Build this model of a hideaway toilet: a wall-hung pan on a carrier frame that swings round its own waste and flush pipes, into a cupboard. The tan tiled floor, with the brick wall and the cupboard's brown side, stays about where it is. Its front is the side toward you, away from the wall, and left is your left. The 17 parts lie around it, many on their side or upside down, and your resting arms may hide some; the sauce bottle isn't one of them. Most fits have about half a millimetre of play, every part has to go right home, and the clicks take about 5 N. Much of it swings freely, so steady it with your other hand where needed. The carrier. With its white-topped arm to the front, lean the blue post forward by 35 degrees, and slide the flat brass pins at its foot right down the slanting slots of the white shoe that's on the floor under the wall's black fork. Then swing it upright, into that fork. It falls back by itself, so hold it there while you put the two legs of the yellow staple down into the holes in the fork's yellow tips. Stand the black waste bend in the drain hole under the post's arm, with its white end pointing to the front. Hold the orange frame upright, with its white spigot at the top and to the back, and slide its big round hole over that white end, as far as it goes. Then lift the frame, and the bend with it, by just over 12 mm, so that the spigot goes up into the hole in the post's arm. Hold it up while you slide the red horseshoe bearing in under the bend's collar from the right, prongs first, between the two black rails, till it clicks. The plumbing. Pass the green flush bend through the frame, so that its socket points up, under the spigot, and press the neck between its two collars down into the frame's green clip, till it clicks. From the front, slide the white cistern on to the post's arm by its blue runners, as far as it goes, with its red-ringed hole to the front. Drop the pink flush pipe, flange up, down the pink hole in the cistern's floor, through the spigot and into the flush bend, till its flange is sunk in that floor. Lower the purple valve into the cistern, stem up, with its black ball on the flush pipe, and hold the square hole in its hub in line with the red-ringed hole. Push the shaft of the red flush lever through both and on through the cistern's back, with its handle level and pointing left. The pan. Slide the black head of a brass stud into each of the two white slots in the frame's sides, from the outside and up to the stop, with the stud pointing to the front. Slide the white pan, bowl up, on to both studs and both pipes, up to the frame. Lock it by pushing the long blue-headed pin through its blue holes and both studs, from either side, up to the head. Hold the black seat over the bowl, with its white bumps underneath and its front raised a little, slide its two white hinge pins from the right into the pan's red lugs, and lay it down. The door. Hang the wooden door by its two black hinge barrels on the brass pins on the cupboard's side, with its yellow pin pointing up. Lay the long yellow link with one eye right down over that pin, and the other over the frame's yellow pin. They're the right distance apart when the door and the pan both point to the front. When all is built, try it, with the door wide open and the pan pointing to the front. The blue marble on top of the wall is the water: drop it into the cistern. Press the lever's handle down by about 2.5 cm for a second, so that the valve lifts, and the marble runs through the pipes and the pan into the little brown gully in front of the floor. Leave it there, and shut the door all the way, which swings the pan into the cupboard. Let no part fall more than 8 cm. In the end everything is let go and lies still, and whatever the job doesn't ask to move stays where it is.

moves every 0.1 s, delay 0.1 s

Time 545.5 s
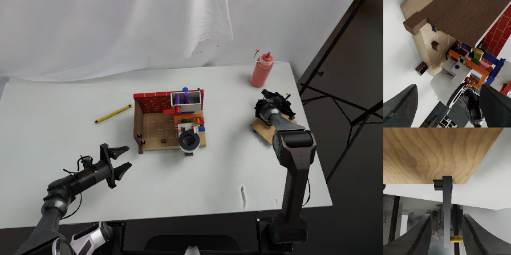C565 R602722388563559551437501577031 L443696316562548561499422562060

R503502502
hold
R500499501500500500469
R500499501500500500469
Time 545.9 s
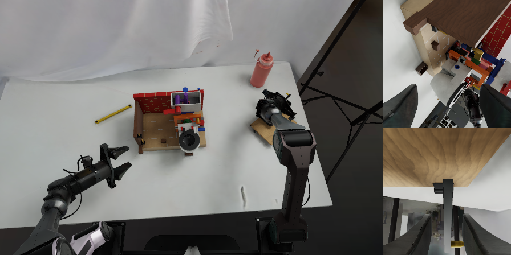C565 R603723388563559551437501577024 L443696316562548561499422562060

R500499500500500500484
R500500500500501500494
R500500499500501500494
R500500499500501500494
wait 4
R500492500
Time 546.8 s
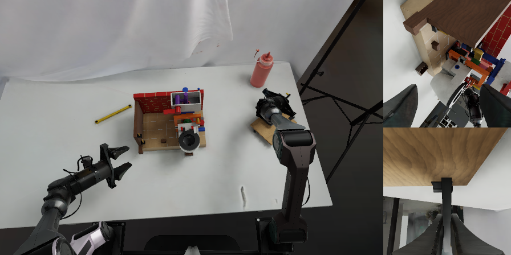C565 R603723389563559551437500578007 L443696316562548561499422562060

R500484500
R500477500
R500470501
R500472502
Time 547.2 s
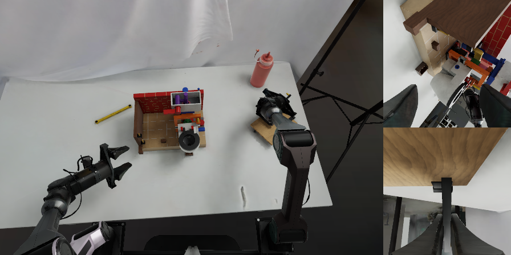C565 R603721388563560549438501578007 L443696316562548561499422562060

R500479503
R500486502
R500489502
R500489502
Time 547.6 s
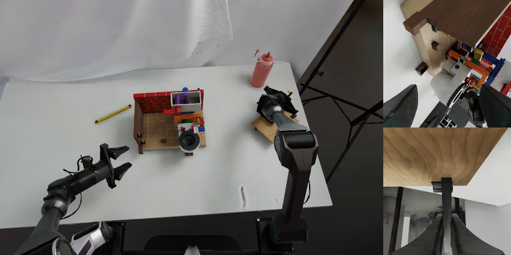C565 R603718388563560549438501578007 L443696316562548561499422562060

R500489502
R500491502
R500494501
R500496501
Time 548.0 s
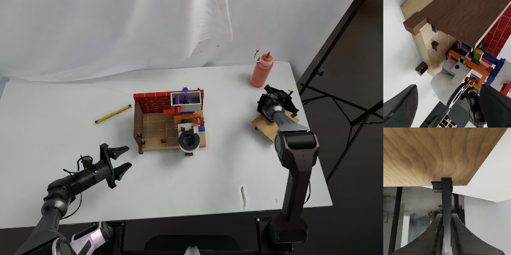C565 R603716388563559550438500578007 L443696316562548561499422562060

R500498501
hold
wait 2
R488497498500496503494
R476495495500493507494
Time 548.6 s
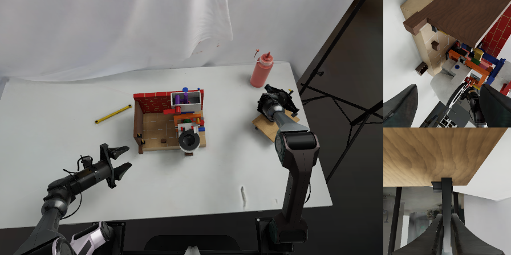C565 R603715389563559550437500578007 L443696316562548561499422563060

R465494491500490511494
R455496489500488513494
R461499490499490512494
R461499488500490512494
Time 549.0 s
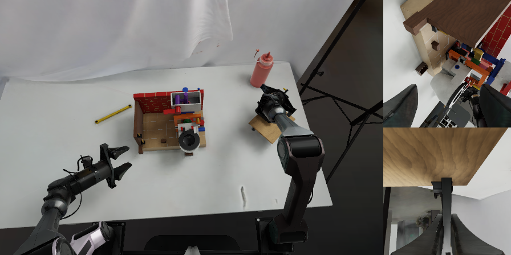C565 R594710386553564557431493572007 L443696316562548561499422563060

R460498486500489512494
R459497485500489512494
R456497486501489513494
R454496485502489514494
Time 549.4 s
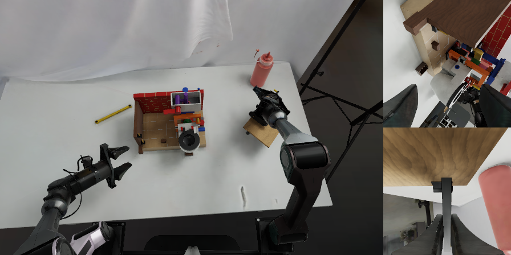C565 R582707382539568562425484564007 L443696316562548561499422563060

R454497485502489514494
R453496485502489515494
R453495485502490515494
R453494485503490515494
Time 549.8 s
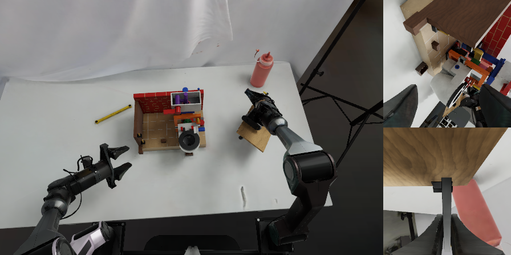C565 R569703377523570567422472556007 L443696316562548561499422563060

R453493484503491515494
R453492483503491515494
R454491482503491515494
R454489482504491516494
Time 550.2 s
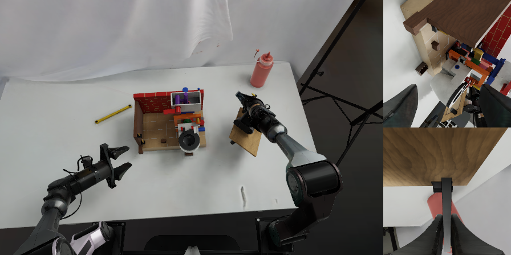C565 R556699372507570571421460547007 L443696316562548561499422563060

R455488481504491516494
R456487481504491516494
R457486481505491516494
R457485481505492516494
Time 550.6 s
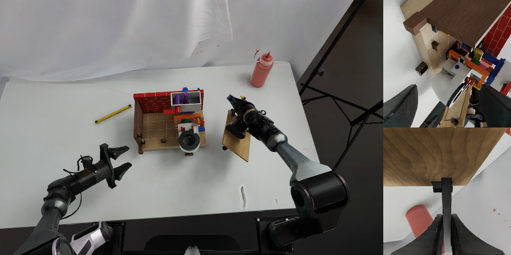C565 R543694367490566574424447537007 L443696316562548561499422563060

R458484481505492516494
R458483481505492517494
R459481481505492517494
R460481481505492517494
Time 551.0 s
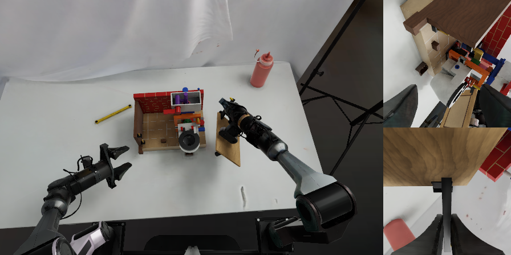C565 R531687361475559577429435527007 L443696316562548561499422563060

R456476477506492519494
R452471473507491521494
R453466470508491523494
R456462470509492524494
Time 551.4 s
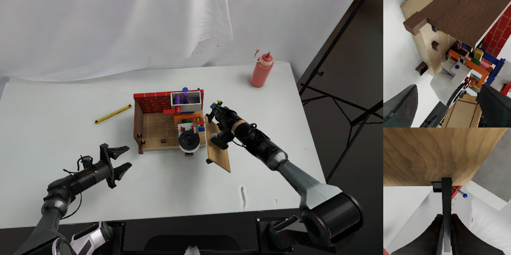C565 R518679353457549576440422516007 L443696316562548561499422563060

R460463471508492524494
R462465473507493524494
R461473478505494524494
R459480482503494524494
